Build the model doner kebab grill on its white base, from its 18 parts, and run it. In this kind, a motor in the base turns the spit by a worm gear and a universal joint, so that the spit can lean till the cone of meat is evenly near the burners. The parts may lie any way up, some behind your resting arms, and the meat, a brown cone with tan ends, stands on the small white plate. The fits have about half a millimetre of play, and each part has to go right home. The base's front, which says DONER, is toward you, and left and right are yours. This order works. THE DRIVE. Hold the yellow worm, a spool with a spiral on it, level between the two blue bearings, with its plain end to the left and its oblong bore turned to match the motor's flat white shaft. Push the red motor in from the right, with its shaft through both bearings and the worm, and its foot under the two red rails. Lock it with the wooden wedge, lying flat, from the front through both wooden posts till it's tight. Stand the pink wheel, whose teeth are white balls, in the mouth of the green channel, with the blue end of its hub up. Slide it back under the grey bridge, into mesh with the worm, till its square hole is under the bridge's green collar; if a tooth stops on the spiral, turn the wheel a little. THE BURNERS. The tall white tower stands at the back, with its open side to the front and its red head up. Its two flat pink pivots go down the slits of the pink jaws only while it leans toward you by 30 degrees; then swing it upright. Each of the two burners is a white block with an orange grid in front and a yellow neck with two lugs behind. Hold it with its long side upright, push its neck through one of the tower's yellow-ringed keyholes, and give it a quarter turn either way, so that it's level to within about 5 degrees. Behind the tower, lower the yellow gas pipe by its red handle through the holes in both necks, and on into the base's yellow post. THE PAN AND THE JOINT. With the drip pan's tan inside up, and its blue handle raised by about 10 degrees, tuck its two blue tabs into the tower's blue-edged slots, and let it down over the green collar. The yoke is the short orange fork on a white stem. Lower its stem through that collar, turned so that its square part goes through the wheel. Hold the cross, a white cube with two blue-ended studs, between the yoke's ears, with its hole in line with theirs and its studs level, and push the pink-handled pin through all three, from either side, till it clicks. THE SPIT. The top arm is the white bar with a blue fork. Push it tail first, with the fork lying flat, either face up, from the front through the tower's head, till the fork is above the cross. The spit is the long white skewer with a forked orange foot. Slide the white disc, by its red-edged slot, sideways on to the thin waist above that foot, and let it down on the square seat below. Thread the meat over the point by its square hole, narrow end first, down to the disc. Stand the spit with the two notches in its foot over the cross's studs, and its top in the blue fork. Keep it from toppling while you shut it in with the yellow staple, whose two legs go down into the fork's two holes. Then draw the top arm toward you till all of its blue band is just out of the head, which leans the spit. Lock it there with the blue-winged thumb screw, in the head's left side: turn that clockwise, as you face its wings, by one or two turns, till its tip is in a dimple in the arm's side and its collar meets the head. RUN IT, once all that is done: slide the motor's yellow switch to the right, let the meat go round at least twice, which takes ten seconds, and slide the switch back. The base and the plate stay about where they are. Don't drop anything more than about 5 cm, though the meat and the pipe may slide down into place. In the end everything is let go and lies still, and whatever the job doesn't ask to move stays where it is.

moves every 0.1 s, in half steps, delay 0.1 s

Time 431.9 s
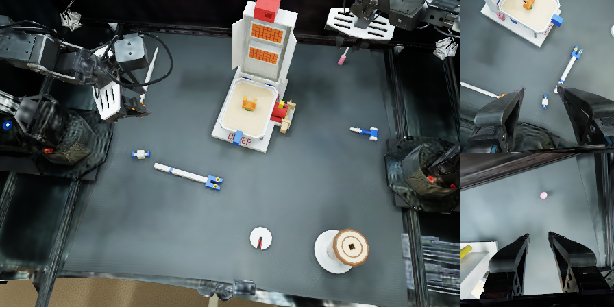C567 R578667396509596525595499468027 L457647340552584513525499403045

R532504544501524502500
R524498534503518501500
R515500525503512501500
R511502520505506503500
R508504518505504503500
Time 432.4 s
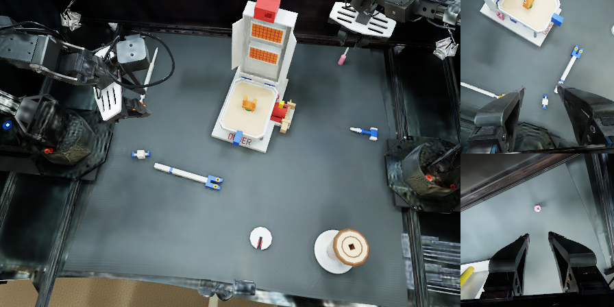C567 R582671402513597522590498456027 L457647340552584513525500403045

R510502516504504501500
R512504511
R513504508502504499500
R514502510
R513502508501504502500
